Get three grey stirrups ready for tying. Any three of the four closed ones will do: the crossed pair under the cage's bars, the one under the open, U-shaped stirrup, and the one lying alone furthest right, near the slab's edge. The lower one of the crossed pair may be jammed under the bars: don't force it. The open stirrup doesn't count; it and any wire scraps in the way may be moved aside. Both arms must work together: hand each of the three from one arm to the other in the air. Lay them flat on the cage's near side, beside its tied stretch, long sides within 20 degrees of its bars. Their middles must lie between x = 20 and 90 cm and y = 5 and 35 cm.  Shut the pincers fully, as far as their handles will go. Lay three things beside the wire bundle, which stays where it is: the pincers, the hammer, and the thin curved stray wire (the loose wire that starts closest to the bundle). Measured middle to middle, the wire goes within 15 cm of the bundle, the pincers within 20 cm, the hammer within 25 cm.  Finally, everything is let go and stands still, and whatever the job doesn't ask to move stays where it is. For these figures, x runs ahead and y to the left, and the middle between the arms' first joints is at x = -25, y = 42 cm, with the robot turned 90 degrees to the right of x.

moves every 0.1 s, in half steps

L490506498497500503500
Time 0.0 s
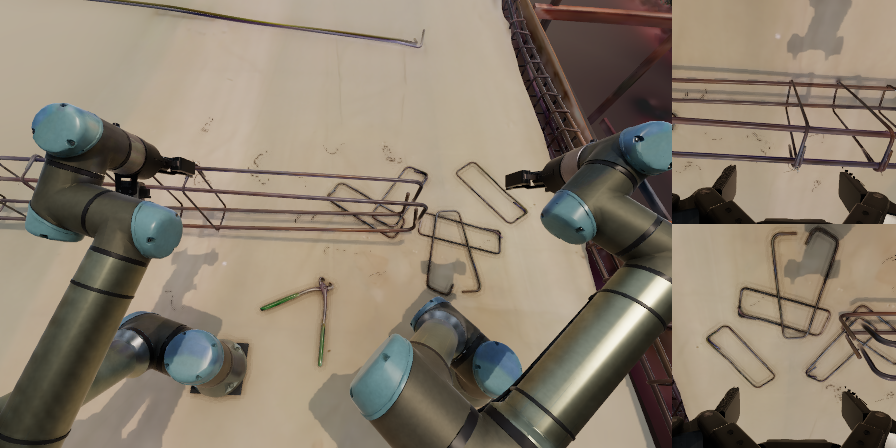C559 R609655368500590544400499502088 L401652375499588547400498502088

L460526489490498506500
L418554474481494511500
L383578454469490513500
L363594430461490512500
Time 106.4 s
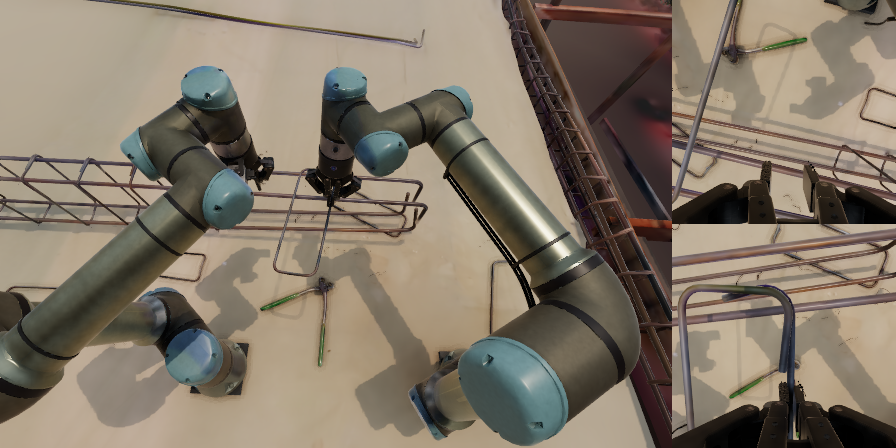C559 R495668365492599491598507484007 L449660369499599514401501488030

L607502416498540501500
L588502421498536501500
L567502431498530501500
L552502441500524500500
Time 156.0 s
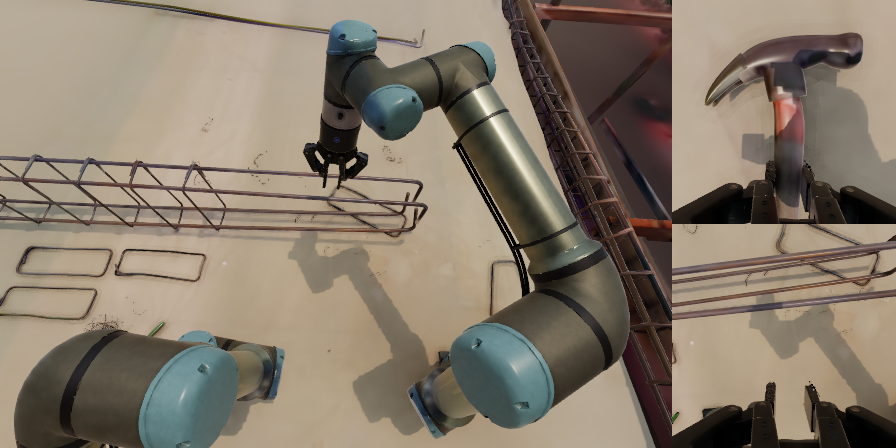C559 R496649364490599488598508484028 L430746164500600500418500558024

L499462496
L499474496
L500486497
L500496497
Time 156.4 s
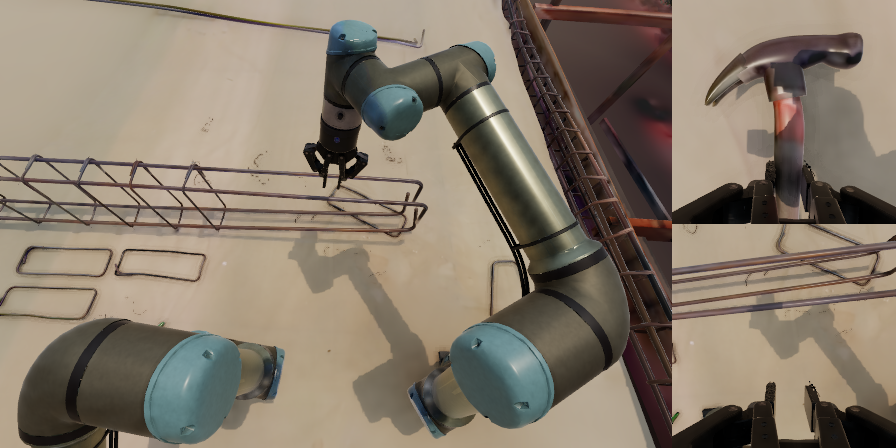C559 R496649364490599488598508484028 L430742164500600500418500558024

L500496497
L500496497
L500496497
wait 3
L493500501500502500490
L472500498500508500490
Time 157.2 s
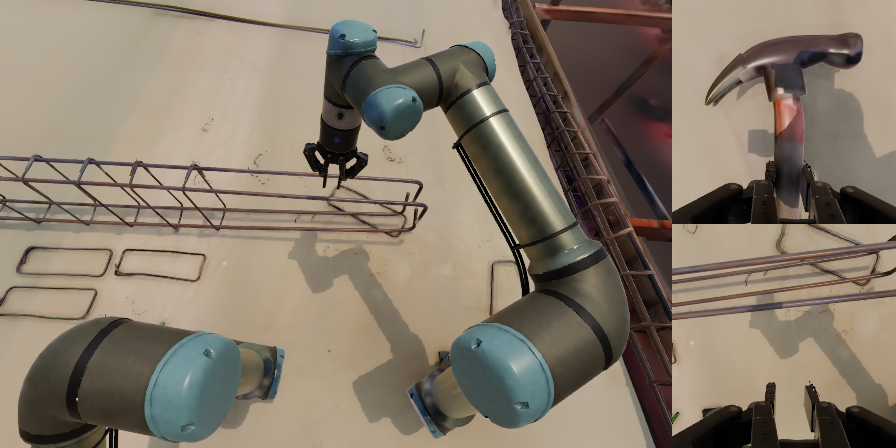C559 R496649364490599488598508484028 L429741163500600500419500559024

L439502496500518500490
L408504496500526500490
L378504501500534500490
L352504507502540499490
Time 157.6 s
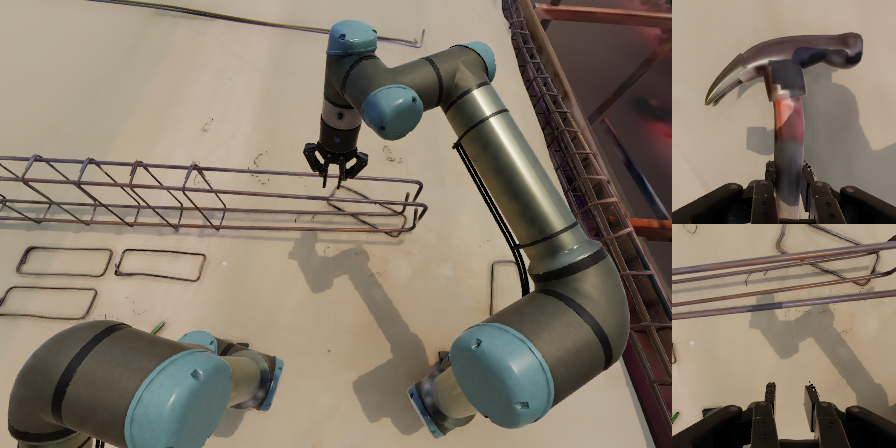C559 R496649364490599488598508484028 L412741163500600499430500572024

L328504519502548499490
L312506535502554499490
L299506554500558500490
L292508576500562500490
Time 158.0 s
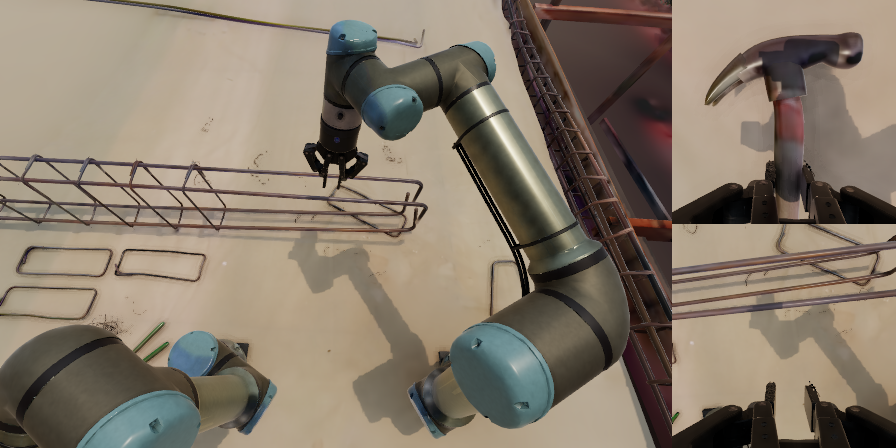C559 R496649364490599488598508484028 L377742170500600500459500591024

L290508598500564500490
L294508621500566500490
L303508642499568498490
L317508662500570497490
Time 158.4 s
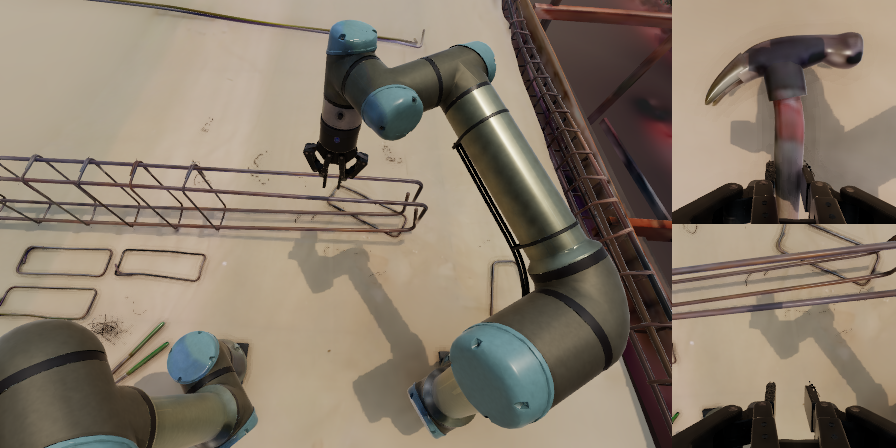C559 R496649364490599488598508484028 L339743192500600499500501600024

L334508676500568497490
L354508687502566499490
L374506692500564500490
L398506693500562500490
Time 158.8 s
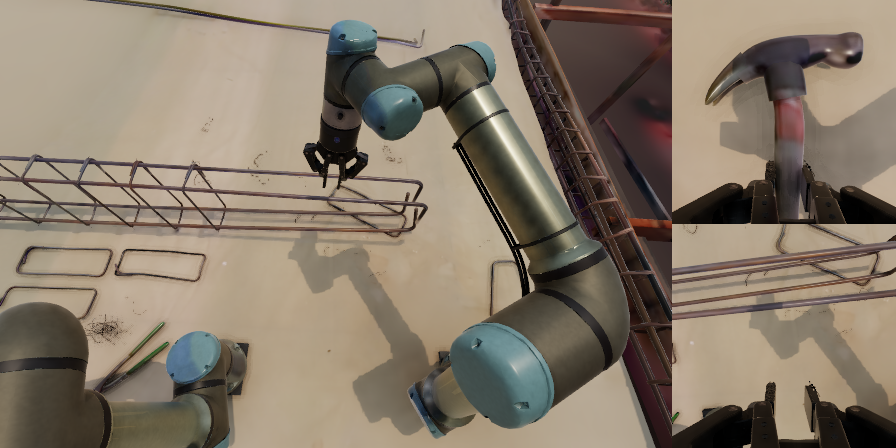C559 R496649364490599488598508484028 L312743226500600499542501591024

L423508688499556498490
L444506675500552500490
L461506658500546500490
L474506637500540500490
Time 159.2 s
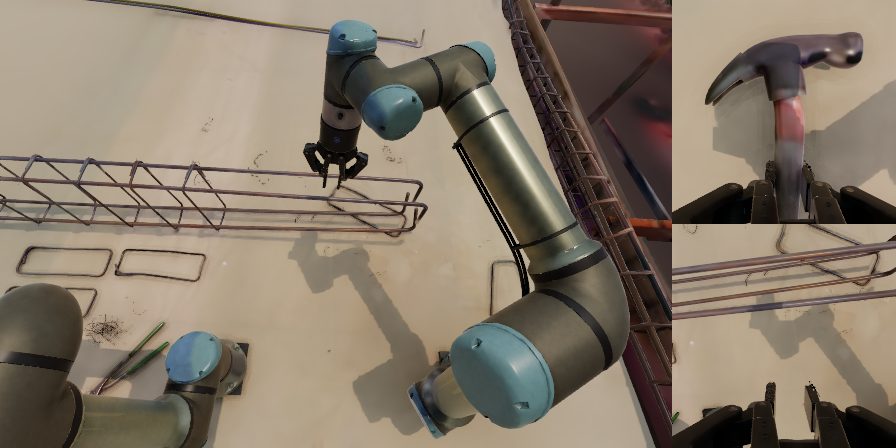C559 R496649364490599488598508484028 L302744257499600499568501573024

L483504614499532498490
L491504583499524498490
L497504549499514498490
L500504521
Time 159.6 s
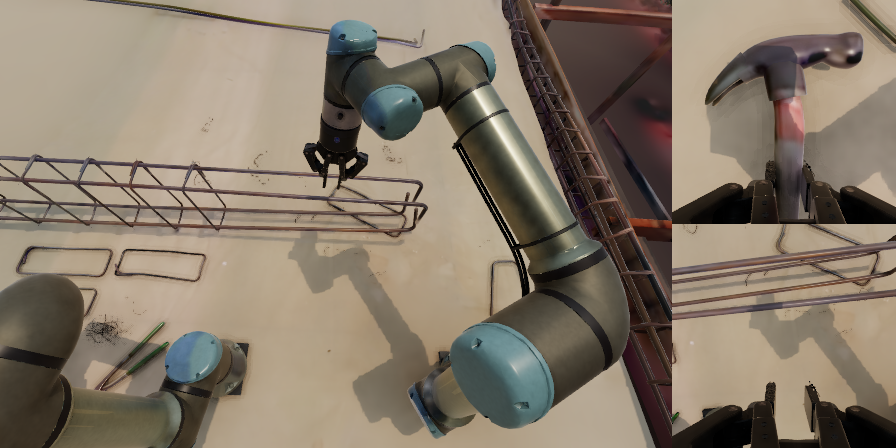C559 R496649364490599488598508484028 L300744271500600499578501563024

L500504506
L501504502
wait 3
L502508499
L502514499
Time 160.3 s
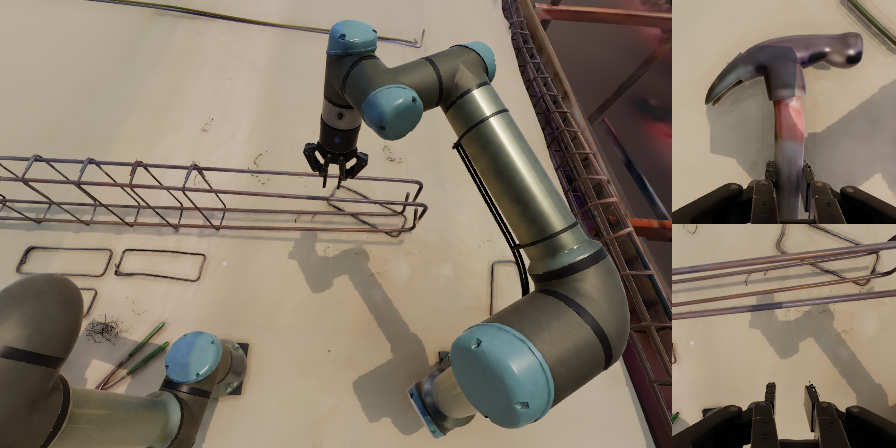C559 R496649364490599488598508484028 L300745272500600498578501563024

L502516499
L502516499
L500514500
L500512500
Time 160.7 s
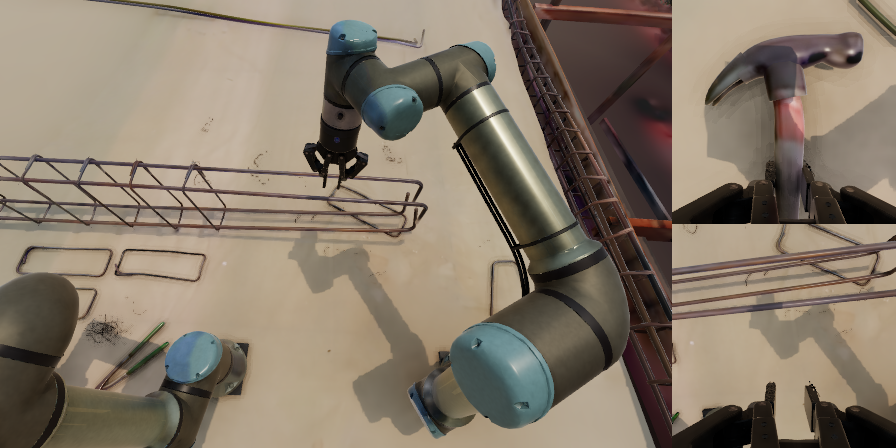C559 R496649364490599488598508484028 L300747272500600498578501563024

L500510500
L502510499
L502510499
L502510499
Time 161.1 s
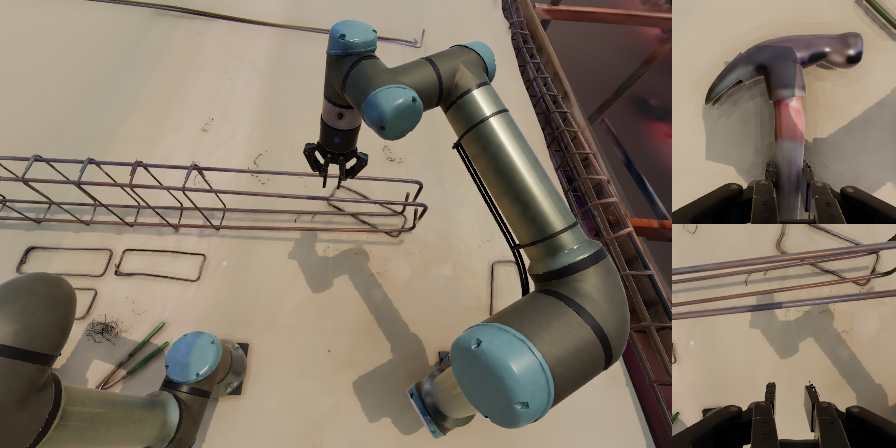C559 R496649364490599488598508484028 L300749272500600498578501563024

L502508499
L502508499
L502506499
L500506500
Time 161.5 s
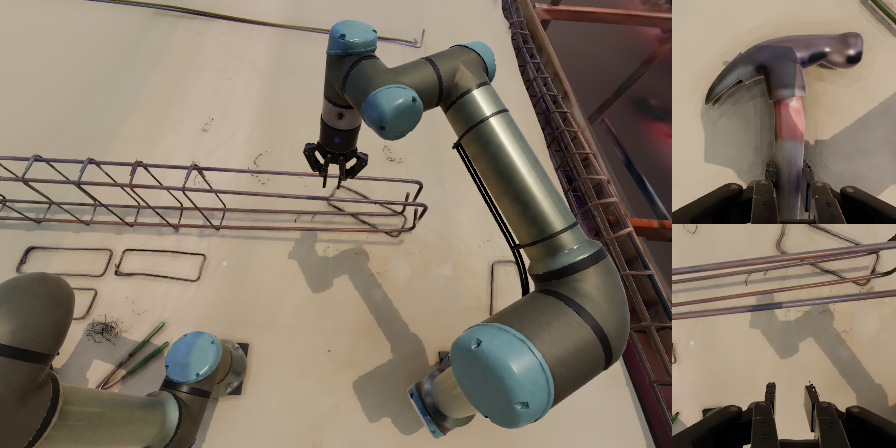C559 R496649364490599488598508484028 L300750272500600498578501563024

L500506500
L500508500
L502508499
L503506500
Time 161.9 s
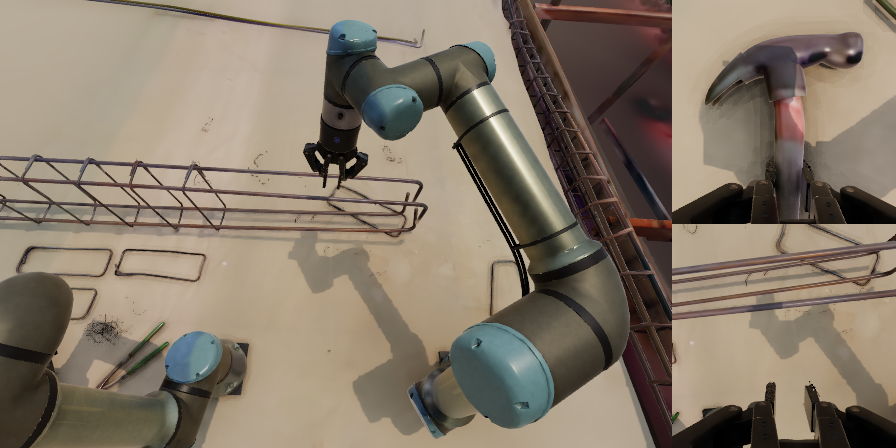C559 R496649364490599488598508484028 L300751272500600498578501563024

L502506499
L500506500
L500508500
L502504499
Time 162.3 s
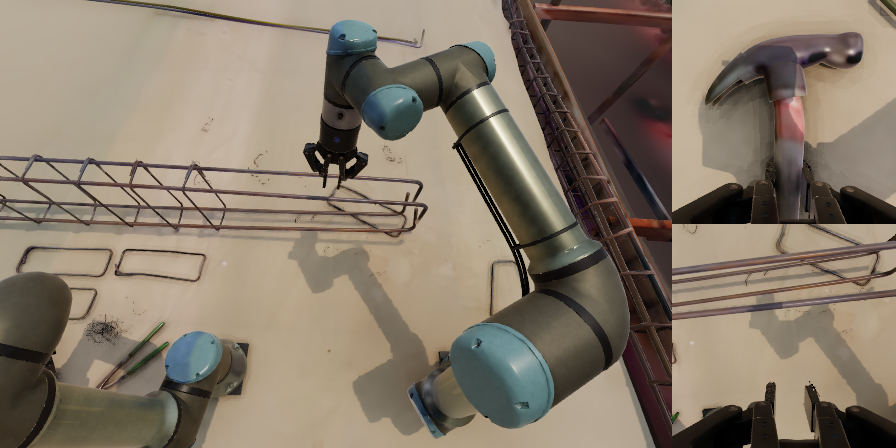C559 R496649364490599488598508484028 L300752272500600498578501563024

hold
hold
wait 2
L502500499500500500527
L500500500500500500527
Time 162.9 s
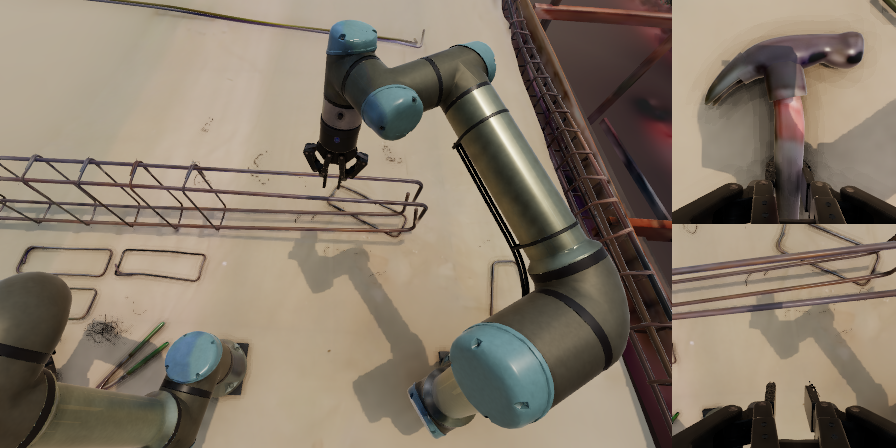C559 R496649364490599488598508484028 L300752272500600498578501563029

L500500500500500500527
L500500500500500500517
hold
hold
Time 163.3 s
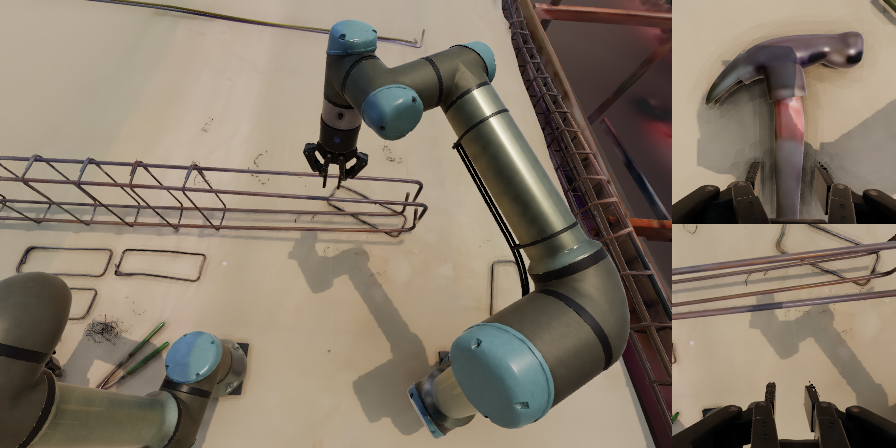C559 R496649364490599488598508484028 L300752272500600498578501563051

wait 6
L500488500
L500476500
L498466501
L498466501
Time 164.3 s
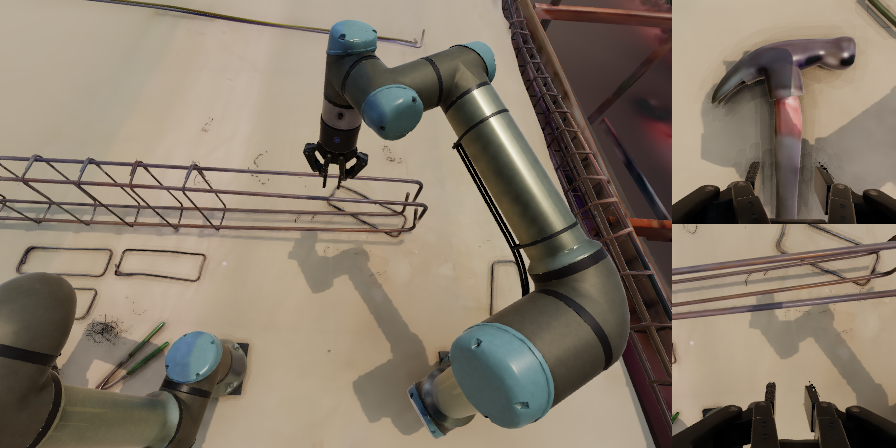C559 R496649364490599488598508484028 L300748272500600498578501563051

L498466501
L498466501
L498470501
L498470501
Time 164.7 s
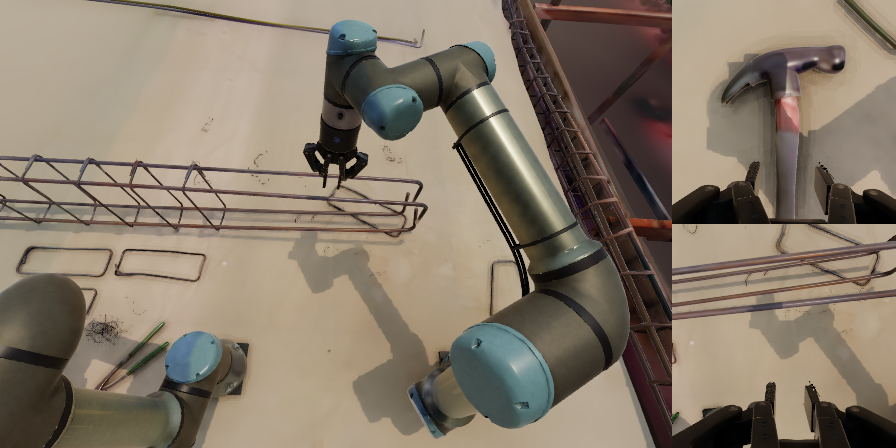C559 R496649364490599488598508484028 L300743272500600498578501563051

L498470501
L498466501
L498466501
L498466501
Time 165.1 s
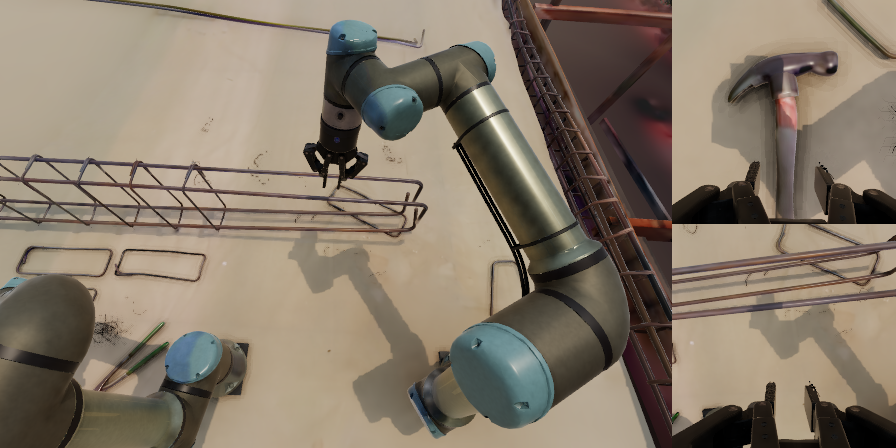C559 R496649364490599488598508484028 L300738272500600498578501563051

L498466501
L498470501
L498470501
L498470501
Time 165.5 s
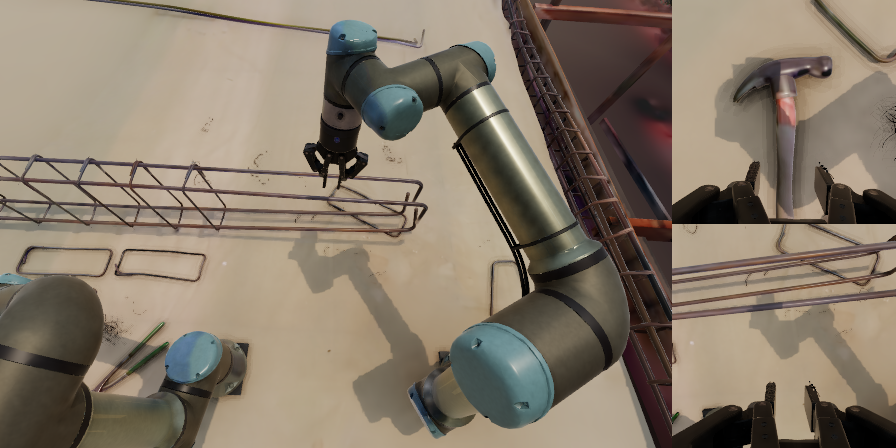C559 R496649364490599488598508484028 L300731272500600498578501563051

L498466501
L498466501
L498466501
L498466501
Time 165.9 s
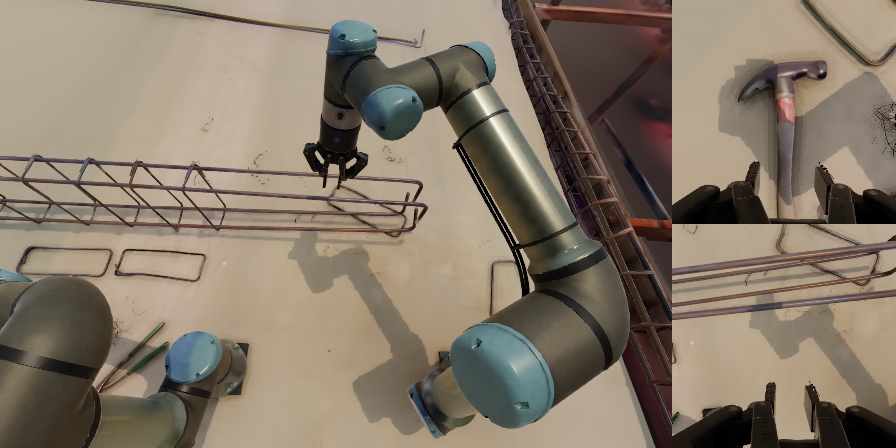C559 R496649364490599488598508484028 L300725272500600498578501563051

L498470501
L500482500
L500494500
hold
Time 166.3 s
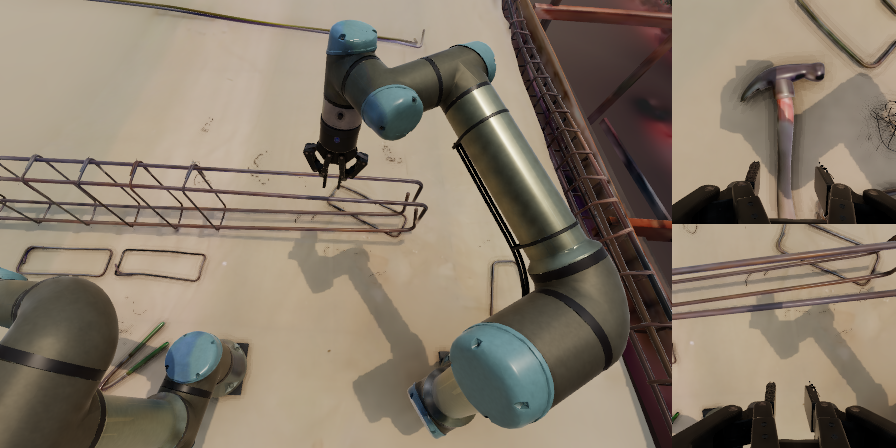C559 R496649364490599488598508484028 L300722272500600498578501563051

hold
hold
hold
hold
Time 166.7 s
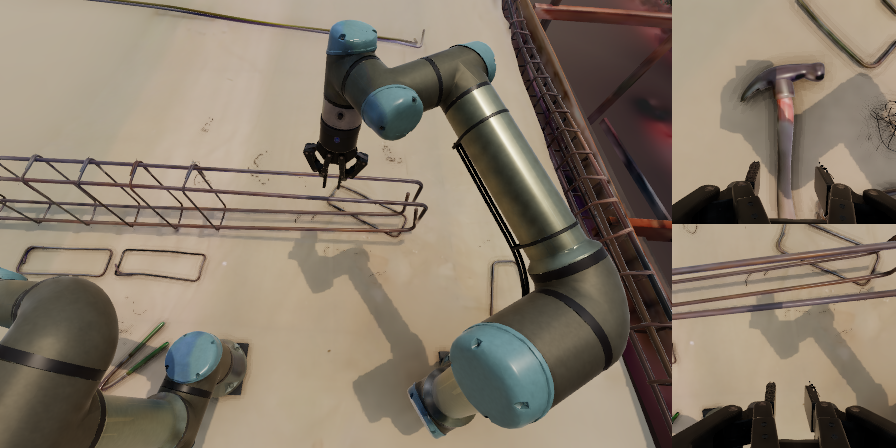C559 R496649364490599488598508484028 L300722272500600498578501563051

hold
hold
hold
hold
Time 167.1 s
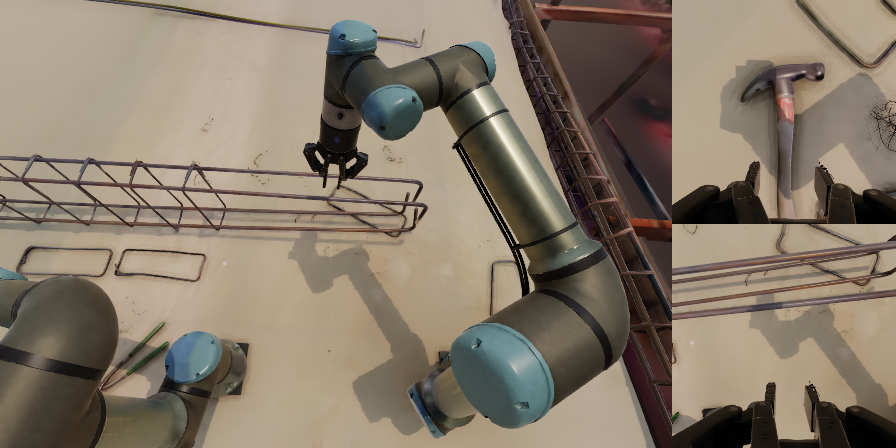C559 R496649364490599488598508484028 L300722272500600498578501563051

hold
hold
hold
hold
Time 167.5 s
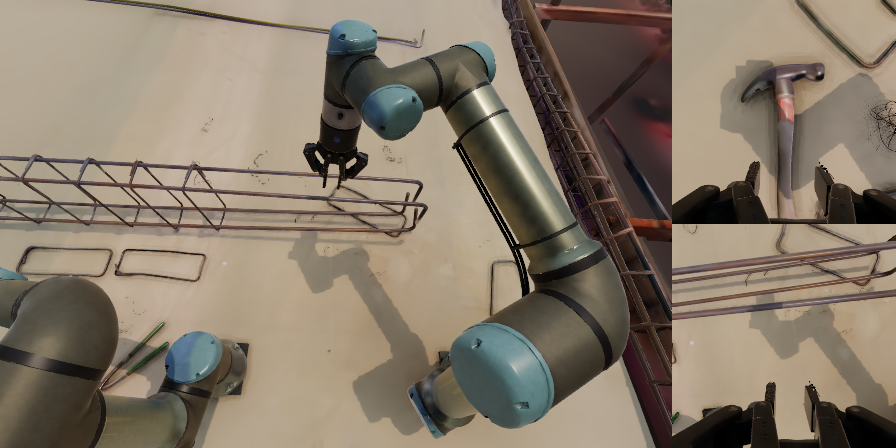C559 R496649364490599488598508484028 L300722272500600498578501563051

done
